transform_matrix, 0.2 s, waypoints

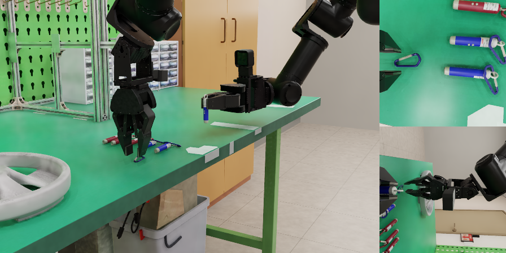R 410 58 98, 19 98 0, 98 -19 -1, 13. L 448 317 27, 0 -1 -100, -99 -15 0, 26. Camera -173 1087 297, 51 -83 -22, -85 -53 0
right matrix: 0.006 0.982 0.191 0.410 0.002 -0.191 0.982 0.058 1.000 -0.006 -0.003 0.098; gripper: 0.013
left matrix: 0.152 -0.988 -0.001 0.448 -0.988 -0.152 -0.007 0.317 0.006 0.002 -1.000 0.027; gripper: 0.026

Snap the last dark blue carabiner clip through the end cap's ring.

right matrix: 0.006 0.982 0.189 0.410 0.003 -0.189 0.982 0.058 1.000 -0.005 -0.004 0.098; gripper: 0.000
left matrix: 0.149 -0.989 -0.003 0.447 -0.989 -0.149 -0.006 0.317 0.006 0.004 -1.000 0.024; gripper: 0.027
